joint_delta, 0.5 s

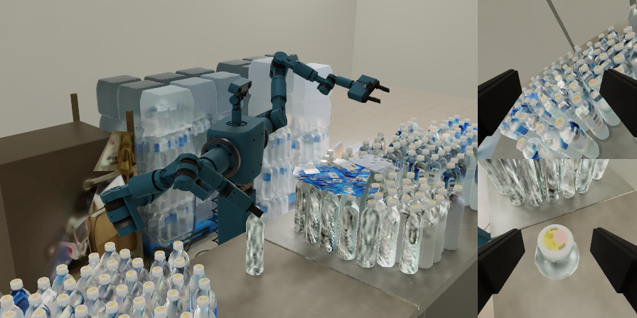R joints 61 -4 142 95 -59 79 -43, 307 -564 240, 49 55 -68, 75 -66 0, 61. L joints -119 38 134 -122 -65 -23 -12, 528 571 397, 93 -34 -15, -36 -76 -54, 72. Torso joints 58. Base. Camera 877 -2016 984, -37 86 -34, 92 39 0

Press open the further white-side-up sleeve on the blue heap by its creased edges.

R507523521475513528510511 B500500500
